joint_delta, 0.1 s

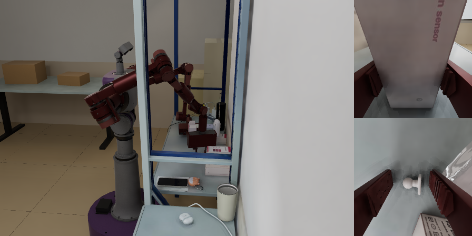R joints 26 98 -51 -81 -35 -43 126, 487 -125 17, -3 14 -99, 96 28 0, 45. L joints -18 69 85 -115 -81 -73 6, 424 86 45, 14 -99 -8, -99 -14 0, 47. Camera 516 -1775 854, -10 93 -34, 99 10 0

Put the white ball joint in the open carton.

R501501499499501502505494 L500500500500500500500497
